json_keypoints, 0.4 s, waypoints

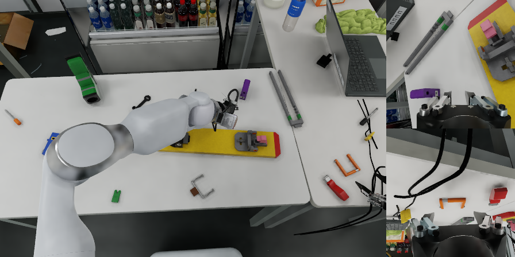R 408 -554 48, 81 31 -50, -35 94 0, 77. L 668 -138 66, 43 -50 -75, -72 31 -62, 26. Camera 168 37 896, 47 -1 -88, -3 -100 0
{"right": {"points": [310.4, -590.7, 107.2, 424.9, -599.4, 47.5, 390.7, -508.5, 47.5]}, "left": {"points": [617.0, -77.4, 156.5, 651.8, -130.5, 52.1, 684.8, -144.8, 80.3]}}

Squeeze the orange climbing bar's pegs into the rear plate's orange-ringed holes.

{"right": {"points": [330.3, -583.4, 94.0, 444.8, -591.9, 34.4, 410.4, -501.2, 34.3]}, "left": {"points": [618.4, -78.3, 154.7, 659.0, -128.3, 51.1, 689.8, -143.3, 80.0]}}
